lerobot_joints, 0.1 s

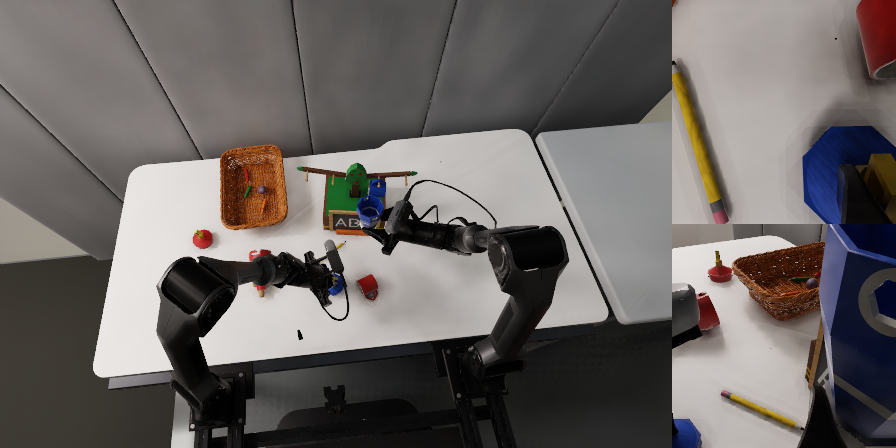R joints 4 108 -38 -65 -55 23, 354 -95 149, 48 81 -35, 86 -51 1, 43. L joints -40 106 -45 -72 13 105, 243 16 45, 13 -48 -87, -97 -26 0, 14. Camera -80 21 982, 47 -3 -88, -9 -100 -1
{"right_j1.pos": 4.4, "right_j2.pos": 107.9, "right_j3.pos": -38.0, "right_j4.pos": -65.5, "right_j5.pos": -54.8, "right_j6.pos": 22.5, "right_grip.pos": 43, "left_j1.pos": -39.7, "left_j2.pos": 106.5, "left_j3.pos": -45.4, "left_j4.pos": -72.5, "left_j5.pos": 13.4, "left_j6.pos": 104.6, "left_grip.pos": 14}

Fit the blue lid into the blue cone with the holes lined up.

{"right_j1.pos": 4.4, "right_j2.pos": 107.9, "right_j3.pos": -38.0, "right_j4.pos": -65.5, "right_j5.pos": -54.8, "right_j6.pos": 22.5, "right_grip.pos": 30, "left_j1.pos": -40.0, "left_j2.pos": 104.4, "left_j3.pos": -46.1, "left_j4.pos": -62.0, "left_j5.pos": 14.4, "left_j6.pos": 93.4, "left_grip.pos": 2}
